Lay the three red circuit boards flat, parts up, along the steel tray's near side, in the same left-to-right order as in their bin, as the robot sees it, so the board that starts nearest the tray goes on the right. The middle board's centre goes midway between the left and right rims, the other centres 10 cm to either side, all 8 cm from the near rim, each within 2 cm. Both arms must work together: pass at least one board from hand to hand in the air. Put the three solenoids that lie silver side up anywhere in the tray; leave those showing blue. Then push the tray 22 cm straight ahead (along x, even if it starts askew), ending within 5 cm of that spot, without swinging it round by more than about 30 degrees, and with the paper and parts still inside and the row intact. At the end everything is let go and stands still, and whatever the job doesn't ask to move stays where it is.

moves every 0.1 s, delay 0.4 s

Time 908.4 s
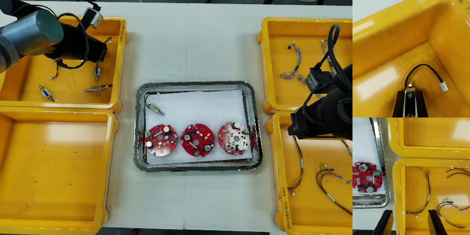C573 R571616275499600500600501501048e619538235 L439645352526585546587500450012e421555270

L495481495
L494474493
L494478494
L496485496
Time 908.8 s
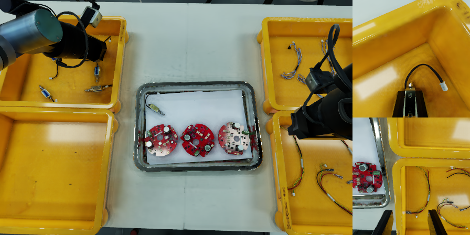C573 R571616275499600500600501501048e619538235 L439643352526584546587500451012e417552269

L498492498
L498496501
L499499501
hold
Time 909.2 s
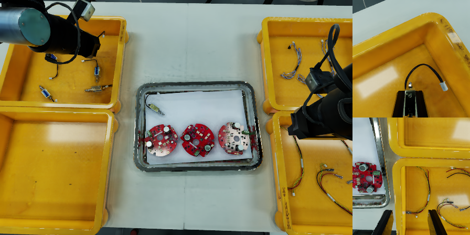C573 R571616275499600500600501501048e619538235 L438635349526585546587500451012e409547267

hold
L499494499
L498488498
L508482489
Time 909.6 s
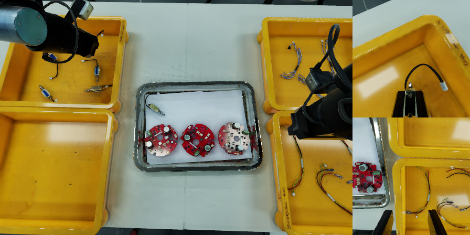C573 R571616275499600500600501501048e619538235 L437634349526585546587500451012e407545267

L520479480
L538484472
L548491468
L554497465
L554499466
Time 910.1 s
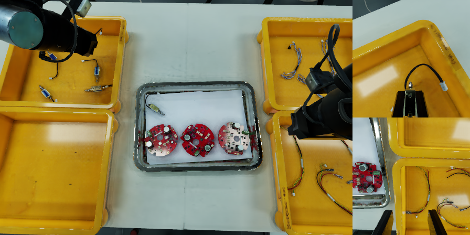C573 R571616275499600500600501501048e619538235 L443626343526585547588500452012e403541265

L556500466e512528494
L557500466e517531494
L556502465
L556503466
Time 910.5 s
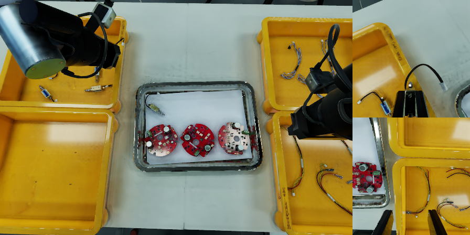C573 R571616275499600500600501501048e619538235 L461625331525585547587501451012e402543264

L555510466
L555516466
L543528472
L531538479e531529484
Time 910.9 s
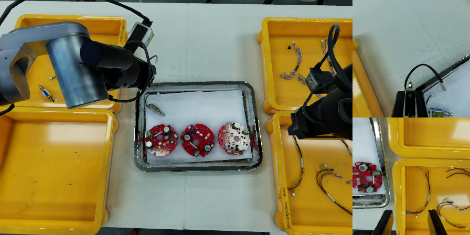C573 R571616275499600500600501501048e619538235 L483625318525585547587501451012e411555262

L514536488e520521484
L505528494
L499518500500500500514
L501512498500500500514
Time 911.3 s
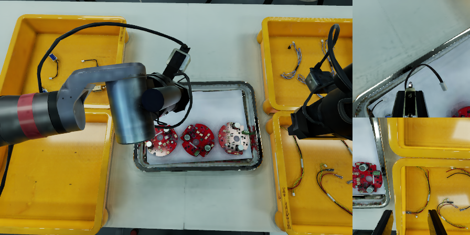C573 R571616275499600500600501501048e619538235 L501636307526584547587501450012e423565260

L501505499500500500511
L501502498
hold
hold
